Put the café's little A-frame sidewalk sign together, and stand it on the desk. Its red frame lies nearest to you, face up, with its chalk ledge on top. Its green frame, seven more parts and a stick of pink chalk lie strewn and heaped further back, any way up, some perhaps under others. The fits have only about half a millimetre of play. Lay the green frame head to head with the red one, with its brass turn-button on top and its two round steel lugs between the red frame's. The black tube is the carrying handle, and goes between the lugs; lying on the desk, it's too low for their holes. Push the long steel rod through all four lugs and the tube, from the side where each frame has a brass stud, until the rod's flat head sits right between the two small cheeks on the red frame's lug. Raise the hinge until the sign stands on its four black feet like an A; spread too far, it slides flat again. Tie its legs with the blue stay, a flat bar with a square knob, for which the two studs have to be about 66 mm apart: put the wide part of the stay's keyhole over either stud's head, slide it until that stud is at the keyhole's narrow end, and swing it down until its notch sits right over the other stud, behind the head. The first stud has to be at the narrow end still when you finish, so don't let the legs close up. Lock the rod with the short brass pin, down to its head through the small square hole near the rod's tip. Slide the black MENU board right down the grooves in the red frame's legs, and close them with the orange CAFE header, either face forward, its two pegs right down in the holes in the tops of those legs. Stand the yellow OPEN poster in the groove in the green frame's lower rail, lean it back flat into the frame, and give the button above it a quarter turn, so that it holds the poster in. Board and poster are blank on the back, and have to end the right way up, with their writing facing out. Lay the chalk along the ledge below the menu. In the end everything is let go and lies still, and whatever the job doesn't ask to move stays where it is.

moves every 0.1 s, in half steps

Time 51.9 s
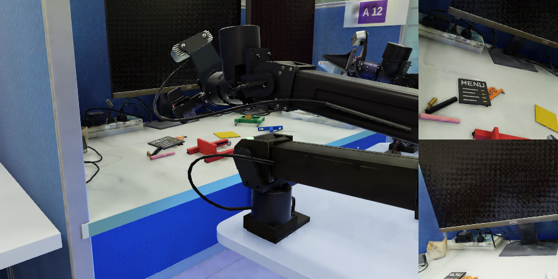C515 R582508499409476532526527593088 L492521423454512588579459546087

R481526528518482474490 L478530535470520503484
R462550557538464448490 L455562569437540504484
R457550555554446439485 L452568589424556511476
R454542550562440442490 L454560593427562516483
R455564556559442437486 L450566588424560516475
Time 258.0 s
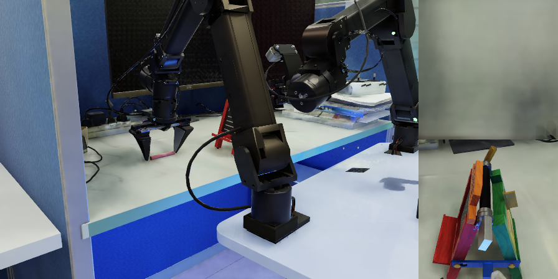C515 R534529446453534582587499550026 L469568457489598514574499567087

L502520495
L503518496
L500500500500500500500
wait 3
L502504499
L502506499
L500506500
L500506500
L500506500
L500506500
L500506500
L500506500
L500506500
L500504500
L500504500
L500506500
L498496501497502504500
L497488504496502509500
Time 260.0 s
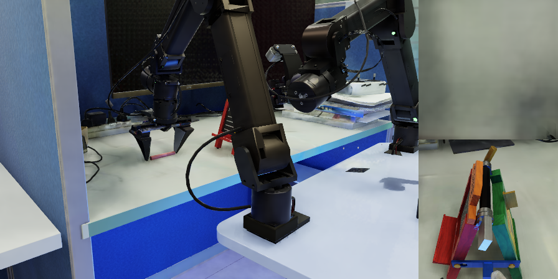C515 R534529446453534582587499550026 L469568457488598513574500567087

L496488502497502506460
L499494498497502504460
L500496496496500502460
L500496496496500502460
L500496496498500501460
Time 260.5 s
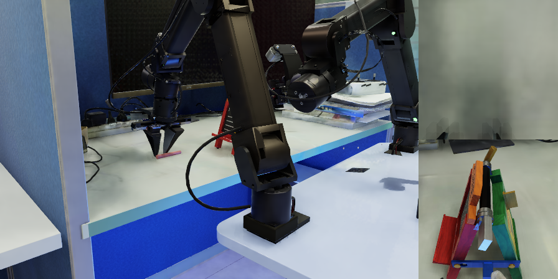C515 R534529446453534582587499550026 L469568457486598512574503567016

L501496497498500501475
L499496498498500501494
hold
hold
hold
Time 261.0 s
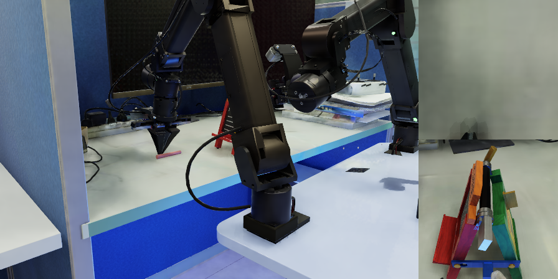C515 R534529446453534582587499550026 L468567457485598511574503567000

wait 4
L500500500500500500540
L500500500500500500540
L500500500500500500540
L500500500500500500540
L500500500500500500540
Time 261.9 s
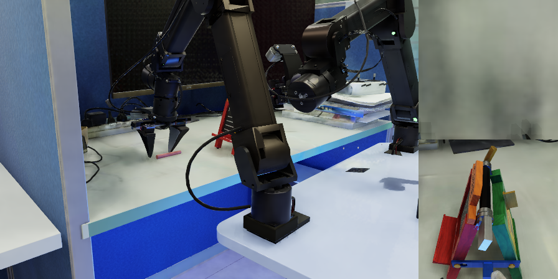C515 R534529446453534582587499550026 L468567457485598511574503567067

L500500500500500500528
L500500500500500500512
hold
hold
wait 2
L504488498501498497500
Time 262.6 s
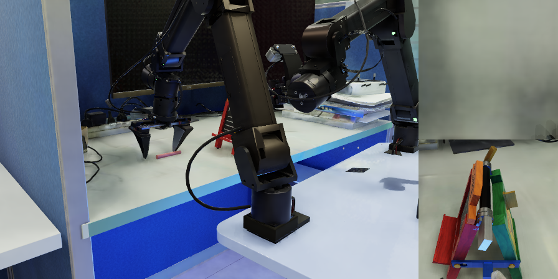C515 R534529446453534582587499550026 L468567457485598511574503567086

L506476494503498496500
L510472493503498494500
L511474492502496492500
L511476492502496492500
L511474492502496492500
